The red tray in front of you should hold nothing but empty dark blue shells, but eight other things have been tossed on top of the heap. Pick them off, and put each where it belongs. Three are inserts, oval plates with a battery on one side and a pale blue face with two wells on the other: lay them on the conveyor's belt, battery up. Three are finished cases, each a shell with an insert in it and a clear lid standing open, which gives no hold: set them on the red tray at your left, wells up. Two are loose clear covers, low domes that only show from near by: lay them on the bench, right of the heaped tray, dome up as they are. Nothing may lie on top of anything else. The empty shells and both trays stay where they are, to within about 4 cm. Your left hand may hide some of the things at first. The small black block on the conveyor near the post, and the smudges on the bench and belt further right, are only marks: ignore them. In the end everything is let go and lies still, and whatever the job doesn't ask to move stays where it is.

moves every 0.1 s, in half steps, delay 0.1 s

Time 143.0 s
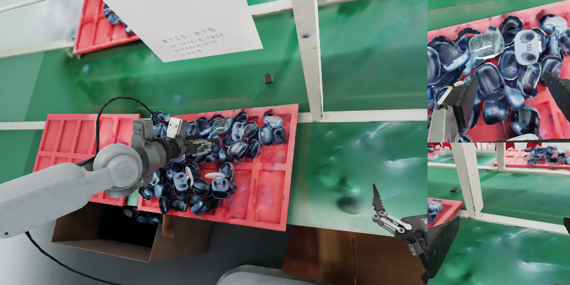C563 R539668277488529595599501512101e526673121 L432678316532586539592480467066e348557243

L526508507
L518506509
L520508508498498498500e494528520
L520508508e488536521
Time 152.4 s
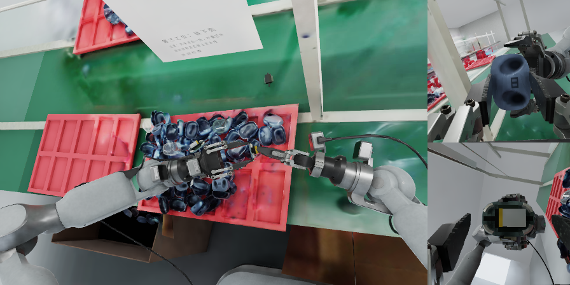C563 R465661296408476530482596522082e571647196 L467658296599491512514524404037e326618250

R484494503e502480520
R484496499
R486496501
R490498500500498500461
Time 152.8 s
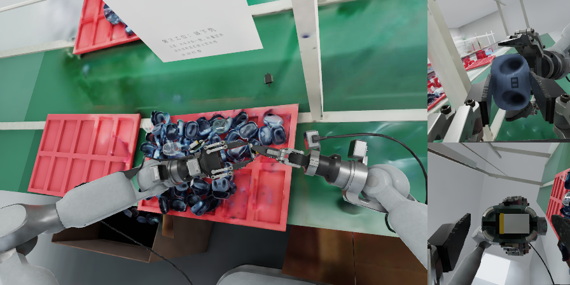C563 R463660297408476530482596522082e571645199 L467658296599491512514524404037e326618250

R494498499500500500461
R496500499500500500472
R498500498500500500490
R498500498500500500490
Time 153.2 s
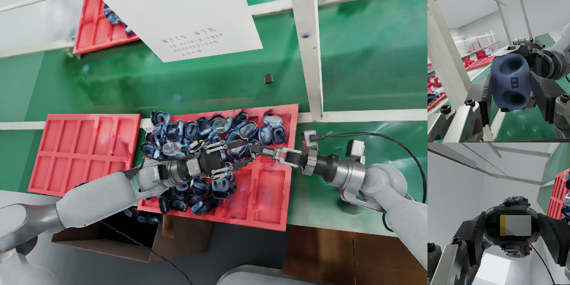C563 R462659297408476530482596522054e571645200 L467658296599491512514525404037e326618250

R498500498500500500490
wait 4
L500498500500500500524
L500498500500500500524
L500500500500500500518
L500500500500500500505
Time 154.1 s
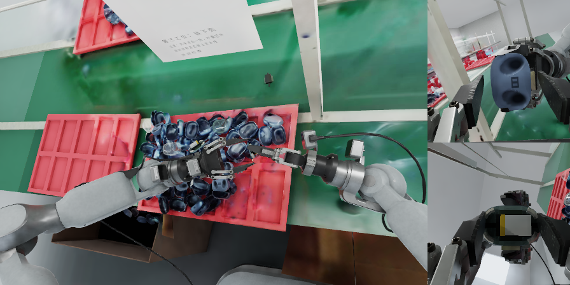C563 R462659297408475530482596522054e571645199 L467658296599491512514524404056e326618250

hold
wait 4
R508502500 L492500500
R515502501 L485500497
R534506506501500494490 L467500498498498509500
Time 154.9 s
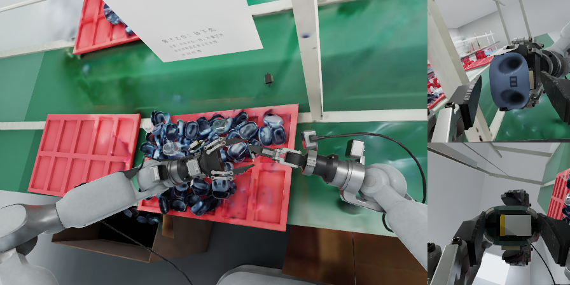C563 R462659297408475530481596522054e572644199 L466658295599491512514525404059e325617248

R549510509502500487490 L455502497495498515500
R564508514504502479490e519454492 L446500496492494522500
R570508513505502475490e520446490 L448506494487494529500
R572510512505502473490 L450504494487494529500
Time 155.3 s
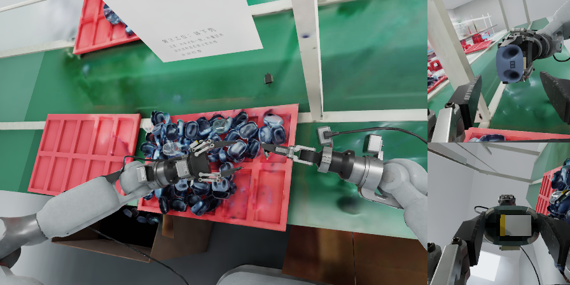C563 R472662298405485529492597523054e574639198 L458660295599506514513521403059e319613240

R569512509505502473490 L452508495488494531500
R571512510504502471490 L450512496486492533515
R576510512504502469490 L450510496486492533515
R575510510506500470490 L452510495486494533511
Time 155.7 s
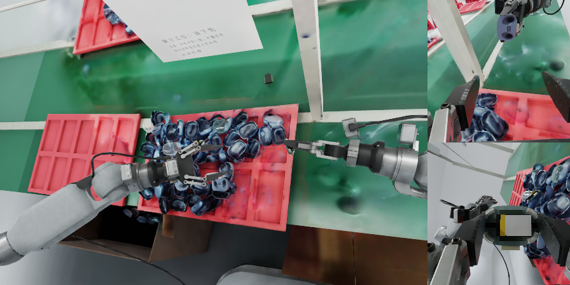C563 R486666299404504529512596526054e577630195 L447664294593532517513514402067e312607229

R573510508506500470490 L452512495488494533500
R573512510504502469490 L453510497488492533500
R575508510504502471490 L453510497488492533500
R575510510504502471490 L455508499488494533500
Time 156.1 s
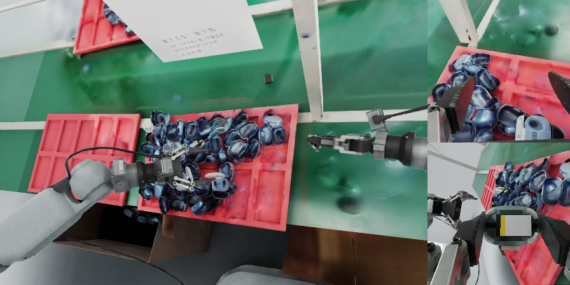C563 R500669300408524529533590530054e578617195 L437669293580557516516506401073e309604223

R573512510504502471490 L453512499486494533500
R571508510506502470490 L453512499486494533500
R569508511506502470490 L451512501489494535500
R563514520504502471490 L451512501489494535500
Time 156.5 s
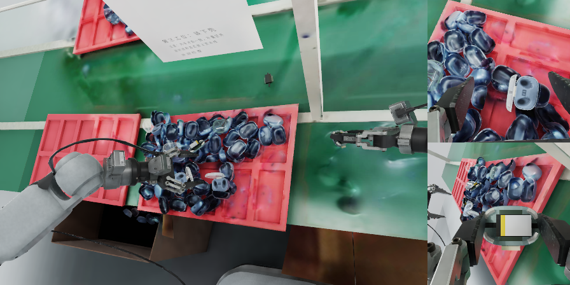C563 R514672302415543531552579533054e578608195 L427673291562578512519499402073e311599224

R559520529504502471490 L453514501486494533500e532420530
R542526539504500471490 L453516501487494535500e557366532
R534530546505500473490e486470542 L440520504487492539500
R526532552505500473490e481466549 L437520502487492539500
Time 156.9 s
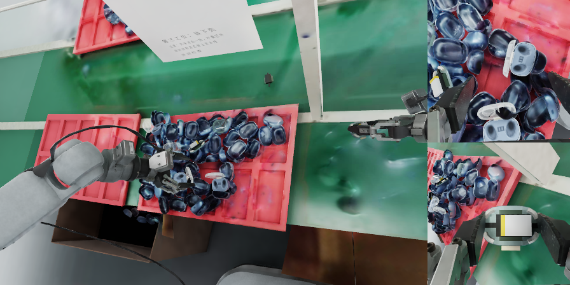C563 R525678308426559533567565535054e577603198 L418676290541591505524494403073e320582231

R529534553504502471490 L439520502487492537500e601378525
R529534555506502470490 L439520502487492537500
R527536556506500470490 L438520504487492537500
R525538552504500471490e472474554 L447518500488492533500e620426527
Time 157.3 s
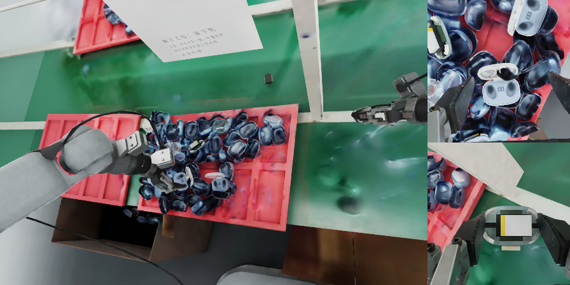C563 R530685320440572536580548537054e573598208 L407681290515599496530492405073e339559237

R524540550502502471490e468472555 L453516501490494531500e617440524
R528538551502502469490 L464510503492496522500
R529534555504500471490 L476506505496496513500
R527538554504500471490 L488504500497496505500e551478502
